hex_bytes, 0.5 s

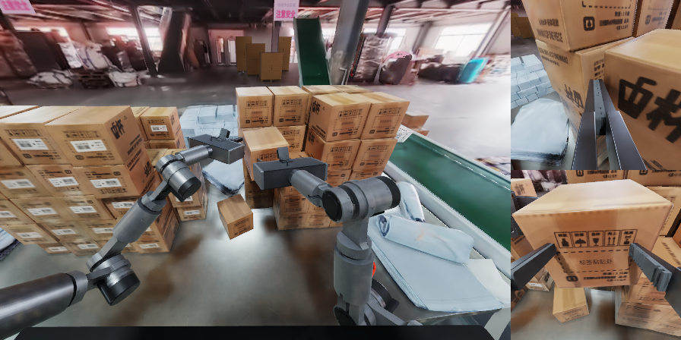R 50 294 464, -23 32 92, 97 3 24, 76. L -58 290 601, 49 20 85, 87 1 -50, 0. Base. Head 0 36. Camera 754, 0 58 81, 100 0 0

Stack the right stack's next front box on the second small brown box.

76B6E682A8738027F32B473571E7118777EB7E3FFF800800800800800
